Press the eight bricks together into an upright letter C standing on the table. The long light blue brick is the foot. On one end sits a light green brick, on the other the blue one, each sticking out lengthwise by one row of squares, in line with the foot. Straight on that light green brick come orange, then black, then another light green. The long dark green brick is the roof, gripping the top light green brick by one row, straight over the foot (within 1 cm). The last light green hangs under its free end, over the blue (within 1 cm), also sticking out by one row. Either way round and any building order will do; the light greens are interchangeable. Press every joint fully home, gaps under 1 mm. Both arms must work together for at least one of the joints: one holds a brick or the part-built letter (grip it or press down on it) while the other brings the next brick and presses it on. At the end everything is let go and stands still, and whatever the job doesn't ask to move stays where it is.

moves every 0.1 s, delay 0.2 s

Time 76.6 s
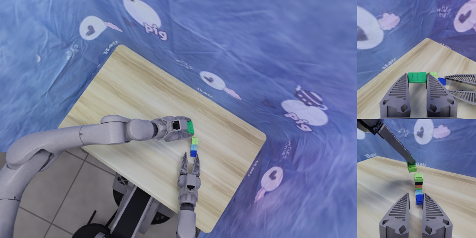C582 R516738238511561579599500486046e475691096 L516719267562579506512499401061e385637248

L517489484501512498500
L519494474500515499500
L517491482500511498500
L511495494501505498500
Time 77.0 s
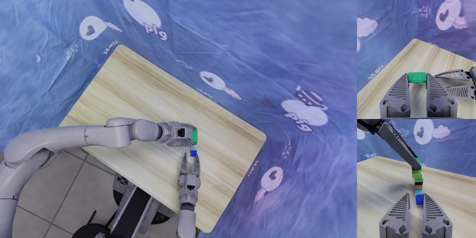C582 R516738238511561579599500486046e475691096 L521719257561579493491498400061e388633249

L505503500
R501505507500499500500 L504504500
R502509513 L503503499
R502509514 L502502498
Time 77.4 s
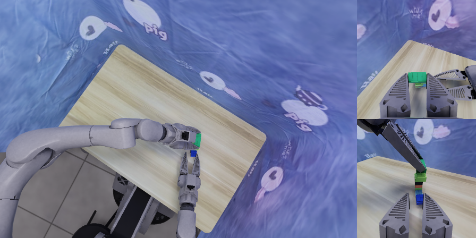C582 R516739239511561579599500486046e475691097 L523719256562578491487499401061e391631249

R502505510 L502502498
R501505508 L501502498
R500506507 L500502499
R499506506 L500502499
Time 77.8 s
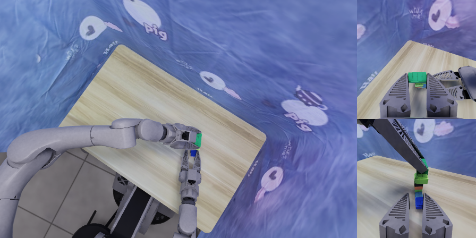C582 R517742244511560579599500487046e477692100 L524719256562578491487499401061e391631249

R499505505 L500502499
R499505504 L500502499
R498505504 L500501499
R497505505
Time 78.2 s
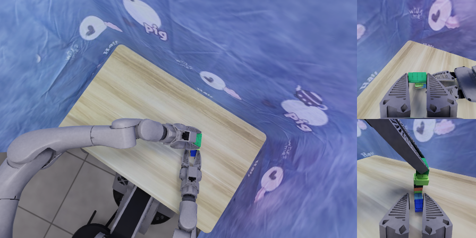C582 R518744246511560579599500486046e477693102 L524719256563577491487499401061e391632249

R497504503 L500502499
R497502501499499501495 L500502499
R497502500499499501495
R496501500500499501489 L500501499
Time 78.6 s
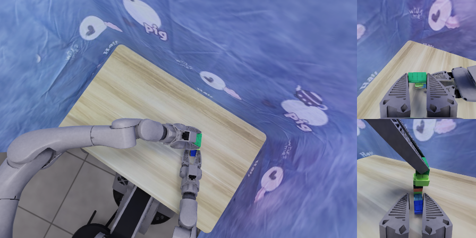C582 R519745247511560579599499486044e477693103 L524719256563577491487499401061e391632249

R496501500500499501489 L500501498
R496502499500499501489 L500502498
R496502499500500501489 L500502499
R497501499500500501489
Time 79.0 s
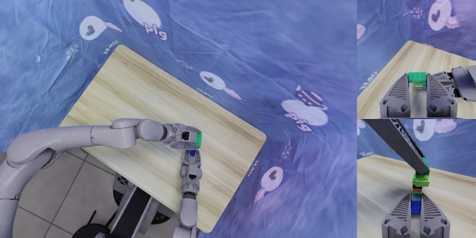C582 R518744247511560579599499487028e478693104 L524719256563577491487499401061e391632249

R499502499499500500489
R499502499499500500489
R499501499499500500489
R503502498499501500494
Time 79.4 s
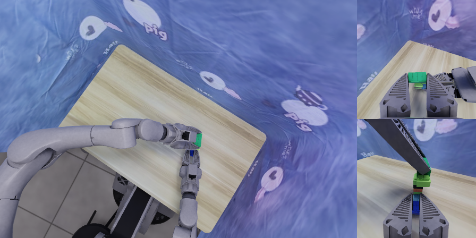C582 R517744248510560579599500488011e477693104 L524719256563577491487499401061e391632249

R503502498500501500495
R504502498500501499495
R504502498
R504502498
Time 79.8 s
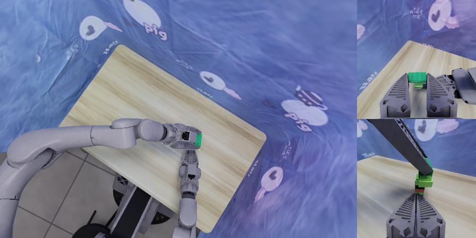C582 R517744248509560579599501487000e477693104 L524719256563577491487499401061e391632249

R503502498
R503502498499500499505
R503501499
R503501499
R502501499
R502501499
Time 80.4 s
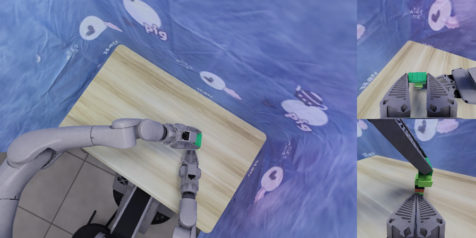C582 R517744248510560579599501488000e477693104 L524719256563577491487499401061e391632249

R502501499
R502501499
R502501499
R502501499
R502501499
R502501499
R502501499
R502501499
R502500499500500500520
R502498499500500500520
R501494492500500500514
R501489487
R498483479500500500527
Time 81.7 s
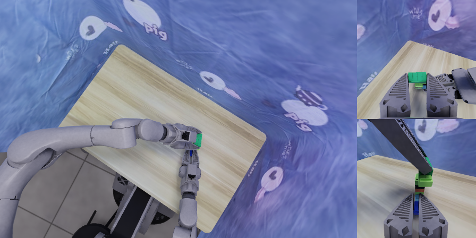C582 R517744247510561579599500487018e477693102 L524719256563577491487499401061e391632249

R495478475500500500527
R494484485501500500514
R495492497
R498495502
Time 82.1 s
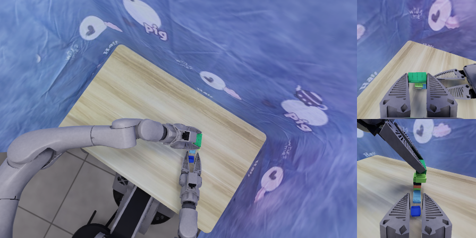C582 R517739238511562578599500487044e476691097 L524719256563577491487499401061e391632249

R499494503
R499494503
R499494504
R499495503
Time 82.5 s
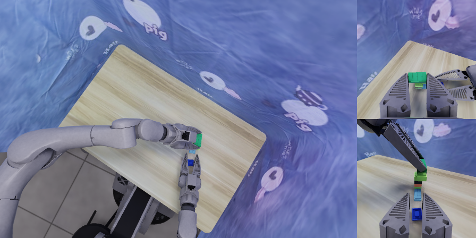C582 R517739238511562578599500487044e476691096 L524719256563577491487499401061e391632249

R500497502
R500498501
hold
hold
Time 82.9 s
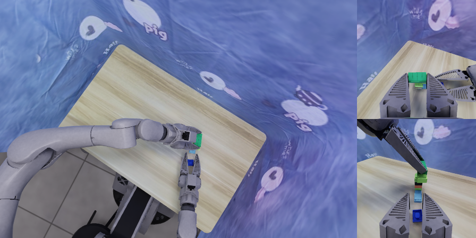C582 R516738238511561579599500487044e476691096 L524719256563577491487499401061e391632249

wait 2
R499501491498500501506
R499503481495500501506
R497506475494500501500
R497506477494500501500
R497506480495500501500
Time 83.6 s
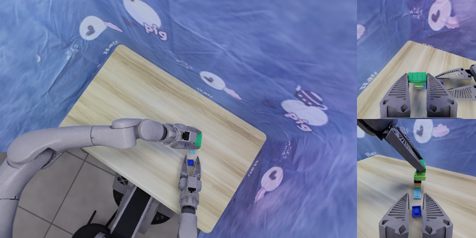C582 R517738233511564576599500486049e476690094 L524719256563577491487499401061e391632249

R498504485496500500500
R498503490
R498503492498500500500
R499504491498500501500
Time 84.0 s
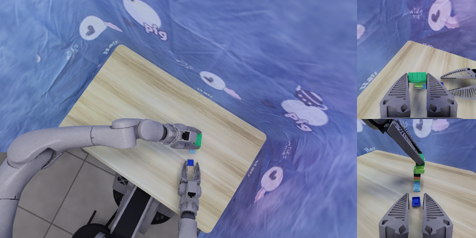C582 R516739227510568573599500486049e476690092 L524719256563577491487499401061e391632249

R500503491497500500500
R498503492
R498502493498500500500
R499503493
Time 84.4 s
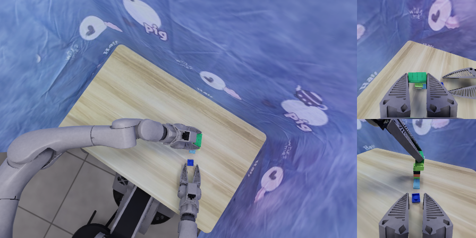C582 R516739224510570571599500486049e476689091 L524719256563577491487499401061e391632249

R500503493498501500500
R501502494
R501502497
R501502498
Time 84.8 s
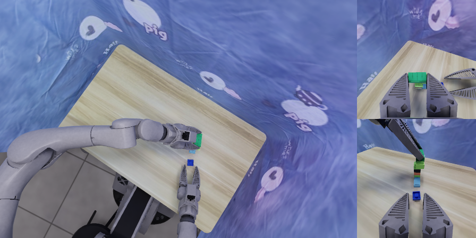C582 R515740222510571570599500485049e476689091 L524719256563577491487499401061e391632249

R501502498
R501502498
R501502498
R501502498
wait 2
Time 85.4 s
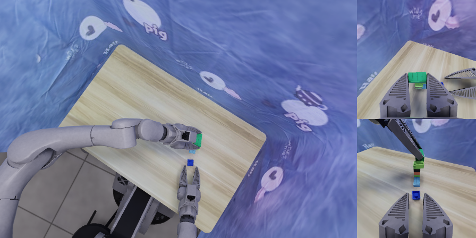C582 R515740222510571569599500485049e476689091 L524719256563577491487499401061e391632249

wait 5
R500506506
R501511510
R502510513
R502506510
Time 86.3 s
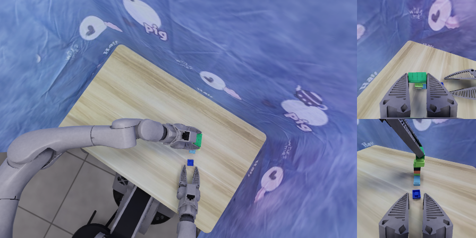C582 R515743223510572569599500485049e476689092 L524719256563577491487499401061e391632249

R502504509
R502503508
R502503507
R502502507
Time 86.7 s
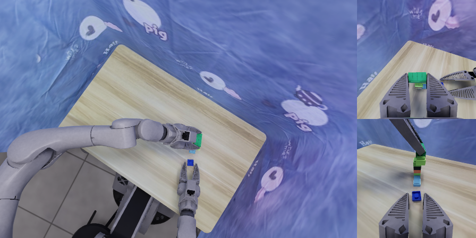C582 R516746226510572569599500485049e476690094 L524719256563577491487499401061e391632249

R502502507
R502502507
R501502506
R501500505
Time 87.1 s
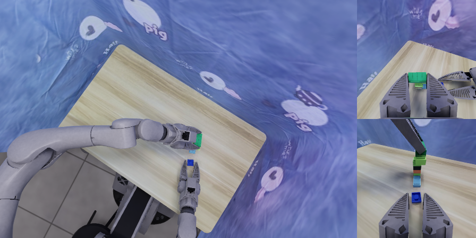C582 R516748228510572569599500485049e476691095 L524719256563577491487499401061e391632249

R501499503501500500495
R501498503501500500495
R501499502500500500489
R501499501500500500489
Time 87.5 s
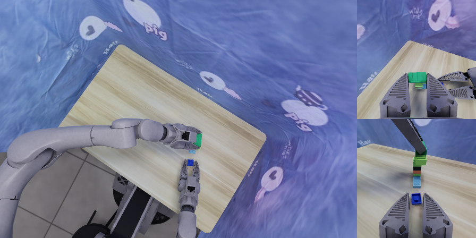C582 R516748229510571569599500485044e476691096 L524719256563577491487499401061e391632249

R500499501500500500489
R500499501500499500489
R500499501500499500489
R500500500500500500489
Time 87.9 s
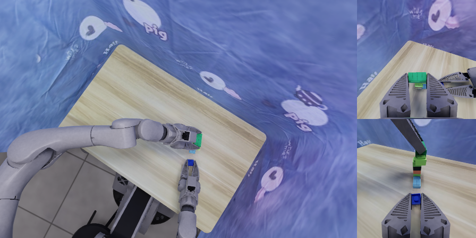C582 R516748229510571569599500485030e476691096 L524719256563577491487499401061e391632249

R500500500500500500495
R500500500500500500495
R500500499500500500495
R500500499500500500505
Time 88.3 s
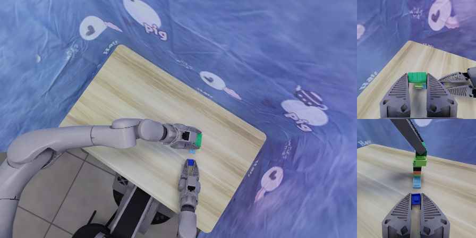C582 R516748229510571569599500486030e477691096 L524719256563577491487499401061e391632249

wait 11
R499496501502500500509
R499493502503500500500
R495493503509500499500
R492493505515501498500
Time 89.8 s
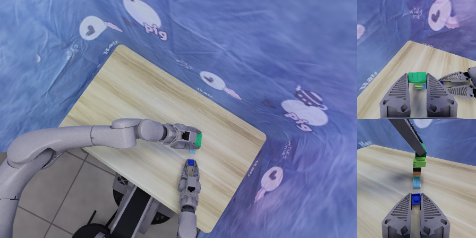C582 R516746229511570571599500485030e475690093 L524719256563577491487499401061e391632249

R490501501516501498500
R490504500516501498500
R491505501516501497500
R490505502517501497500
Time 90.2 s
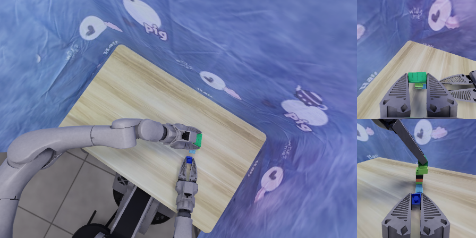C582 R514742233513550585599500485030e469685084 L524719256563577491487499401061e391632249

R490505502517501498500
R490506503516500498500
R494507503509500498500
R498506503
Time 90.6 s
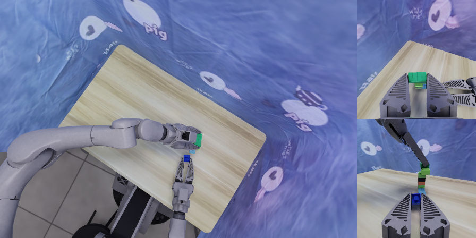C582 R510744234516528595599501484030e465682082 L524719256563577491487499401061e391632249

R498505502
R498505501
R498505499
R497504497
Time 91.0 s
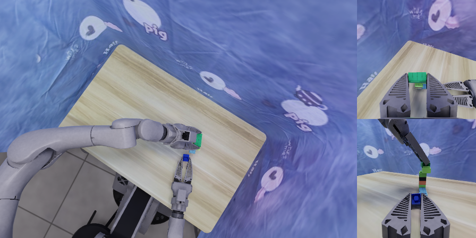C582 R510746234516525595599500483030e465683084 L524719256563577491487499401061e391632249

R497505494
R496507491
R496509490
R497509490
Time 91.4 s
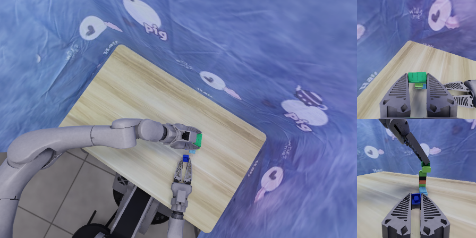C582 R509746232516524596599500483030e465683083 L524719256563577491487499401061e391632249

R498510491
R498511492
R498511492
R498511491
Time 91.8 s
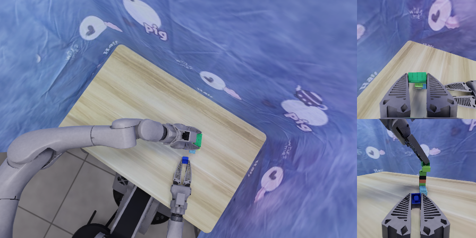C582 R509746230516523596599500483030e464682082 L524719256563577491487499401061e391632249

R498511491
R498511493
R498510495
R498509496
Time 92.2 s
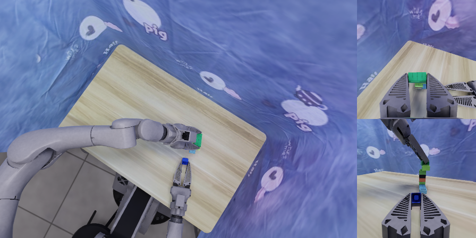C582 R509747228516523596599500483030e464682081 L524719256563577491487499401061e391632249

R498509496
R498509496
R499509497
R499508497
R498508497
R498508497
R499508497
R499508497
R499508497
R499508498
R499508498
R499508498
R499507498
R499507498
R499507498
R499507498
R499507498
R499507498
R499507498
R498507496
R498507495
R498507493
R498506492
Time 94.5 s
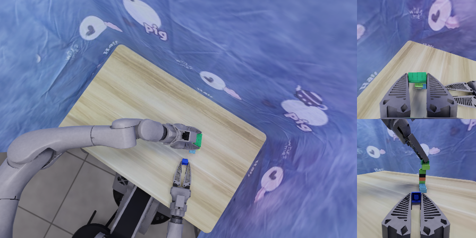C582 R508748227516524596599500483030e464682081 L524719256563577491487499401061e391632249

R498505492
R498504492
R498503493499500501514
R498503493
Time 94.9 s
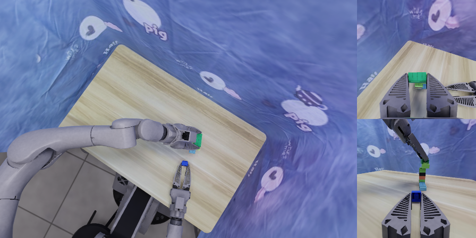C582 R508749225516524596599500483030e464681080 L524719256563577491487499401061e391632249

R499499497500500500515
R500496500501500500509
R500490499493500501500
R499486497485500502500
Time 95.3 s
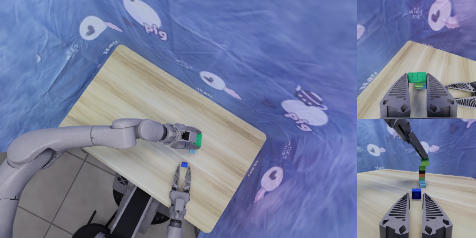C582 R508750222516526595599500483049e463679077 L524719256563577491487499401061e391632249

R498485495482500503500
R499486494482500503500
R500484494482499502500
R500483495482499502500
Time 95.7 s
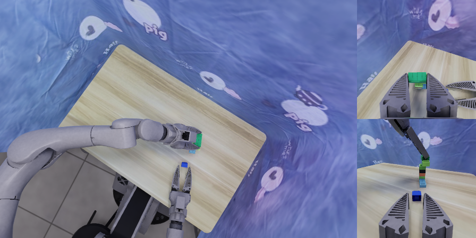C582 R507746221514548586599501483049e463677074 L524719256563577491487499401061e391632249

R501482498483500502500
R500481500483500502500
R503485503491500501500
R504488506
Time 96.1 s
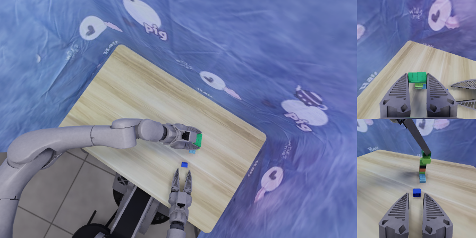C582 R506742217511570570599501483049e466681080 L524719256563577491487499401061e391632249

R502495504
R501497503
R501497503
R501498503
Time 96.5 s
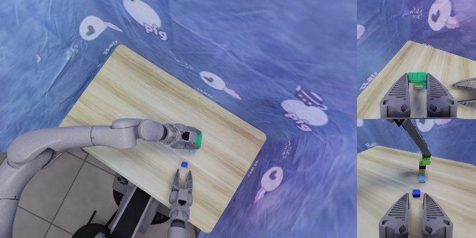C582 R507739218511572569599500483049e469685086 L524719256563577491487499401061e391632249

R500498502
R500499501
hold
hold
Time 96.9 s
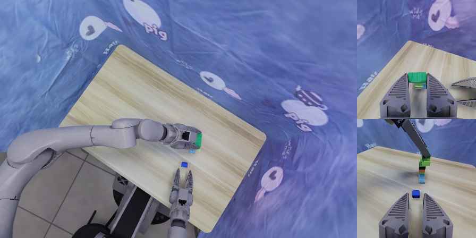C582 R507739218511571569599500483049e469686087 L524719256563577491487499401061e391632249

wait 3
R501505506
R502510511
R503511511
R503508508
R503507507
R502506506
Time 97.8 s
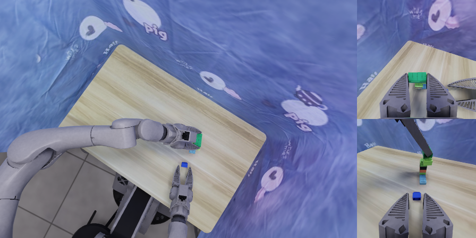C582 R507742222511571569599501484049e469687089 L524719256563577491487499401061e391632249

R502505505
R503505504
R503505503
R502505504
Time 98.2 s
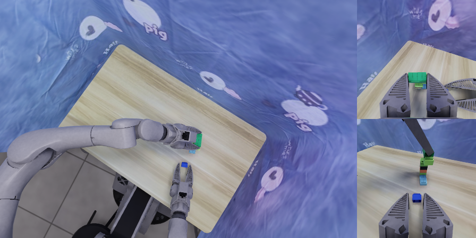C582 R508744224511571569599501484049e470688091 L524719256563577491487499401061e391632249

R502505504
R502503502500500500495
R501502500500500500495
R501502500500500500494
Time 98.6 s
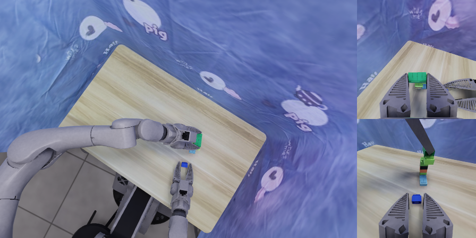C582 R508745226511571569599501484048e470689092 L524719256563577491487499401061e391632249

R501502499499500500494
R501502499499500500494
R501501499500500500494
R500501499500500500494
